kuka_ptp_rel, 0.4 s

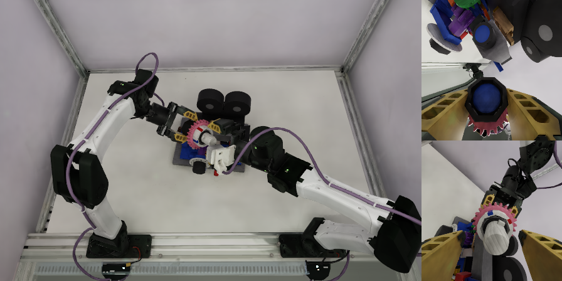R joints 48 66 45 7 -11 -59, 239 10 266, 49 83 -25, 59 -10 80, 81. L joints -17 99 89 -68 59 -67, 295 69 238, -15 -85 -51, 74 -43 51, 50. Camera -159 -4 966, 49 2 -87, 0 -100 -2

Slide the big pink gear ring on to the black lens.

R: PTP_REL {A1 -0.45, A2 -4.24, A3 -1.34, A4 -1.88, A5 -0.32, A6 -0.15}
R: GRIP(82.0)
L: PTP_REL {A1 0.00, A2 0.00, A3 -0.05, A4 0.00, A5 0.00, A6 0.00}
L: GRIP(8.9)
